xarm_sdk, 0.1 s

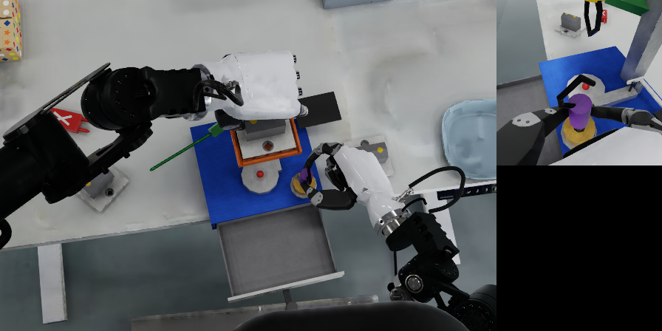R 391 -65 112, 16 88 -46, 99 -17 2, 18, tips -15 124 191, -16 171 200, -26 128 150, -48 134 144, -69 139 137. L 417 -1 304, -19 -5 -98, 18 -98 2, 51, tips 57 120 194, 59 192 202, 60 135 146, 80 139 136, 101 145 128. Camera 95 35 1181, 29 -1 -96, -5 -100 0
right.set_servo_cartesian([391.5, -65.2, 112.2, 177.5, -62.8, 82.6])
right.set_gripper_position(163)
right.move_thumb(-15.1, 124.2, 191.0)
right.move_index(-16.4, 170.8, 200.1)
right.move_middle(-26.3, 127.7, 149.8)
right.move_ring(-47.8, 134.2, 143.6)
right.move_little(-68.8, 139.5, 137.5)
left.set_servo_cartesian([416.7, -0.7, 304.1, 178.8, 11.2, 10.0])
left.set_gripper_position(448)
left.move_thumb(57.3, 120.0, 193.6)
left.move_index(59.4, 192.4, 201.7)
left.move_middle(59.8, 135.5, 146.3)
left.move_ring(79.8, 139.4, 136.4)
left.move_little(100.7, 144.7, 128.5)

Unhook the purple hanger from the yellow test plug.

right.set_servo_cartesian([392.6, -69.7, 112.3, 177.8, -62.8, 82.0])
right.set_gripper_position(0)
right.move_thumb(-15.1, 124.0, 191.0)
right.move_index(-16.3, 170.9, 200.2)
left.set_servo_cartesian([413.6, 2.2, 297.0, 179.9, 12.0, 10.2])
left.set_gripper_position(300)
left.move_thumb(57.3, 119.6, 193.6)
left.move_index(59.5, 191.8, 201.7)
